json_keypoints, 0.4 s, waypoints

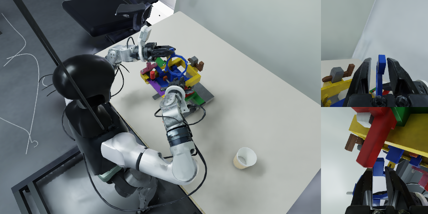R 321 -49 265, 77 55 -33, -64 65 -42, 15. L 333 16 346, 62 -75 24, -77 -51 39, 24. Camera -35 -357 824, 34 40 -85, 76 -65 0
{"right": {"points": [228.7, -115.2, 304.3, 332.1, -60.5, 272.4, 309.5, -37.7, 257.7]}, "left": {"points": [258.3, 105.8, 317.3, 316.0, 4.8, 354.1, 349.5, 27.2, 337.0]}}

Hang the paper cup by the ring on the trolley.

{"right": {"points": [228.0, -115.5, 304.4, 326.6, -55.9, 269.3, 313.8, -43.1, 260.9]}, "left": {"points": [259.7, 104.9, 318.1, 324.6, 8.5, 349.5, 340.1, 18.5, 341.9]}}
